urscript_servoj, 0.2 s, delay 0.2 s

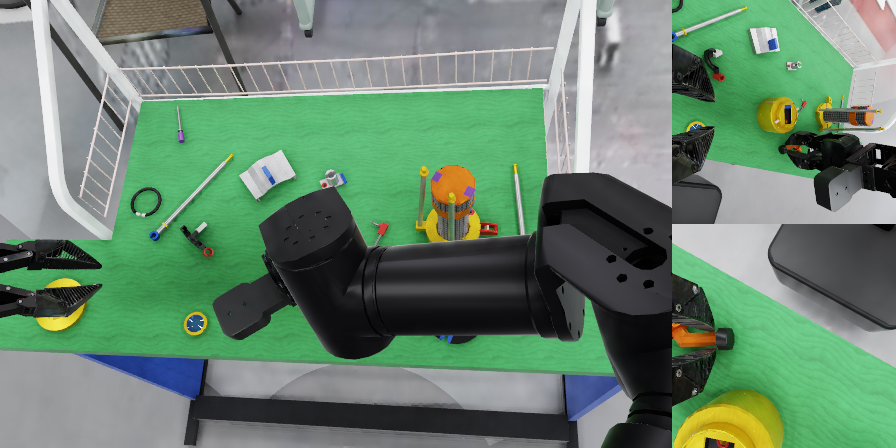R joints -79 -28 111 -111 -9 52 55, 383 -61 34, 1 -2 -100, 85 53 0, 19. L joints 30 66 20 -128 34 31 -54, 365 230 192, 26 -72 -64, -94 -34 0, 26. Camera 160 -200 874, 38 19 -91, 10 -98 -16
servoj([-1.3714, -0.4930, 1.9334, -1.9392, -0.1566, 0.9044, 0.9662]) # right
rq_move(203) # right
servoj([0.5270, 1.1454, 0.3531, -2.2397, 0.5997, 0.5366, -0.9453]) # left
rq_move(186) # left

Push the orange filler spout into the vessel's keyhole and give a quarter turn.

servoj([-1.3839, -0.4983, 1.9287, -1.9547, -0.1608, 0.9120, 0.9756]) # right
rq_move(255) # right
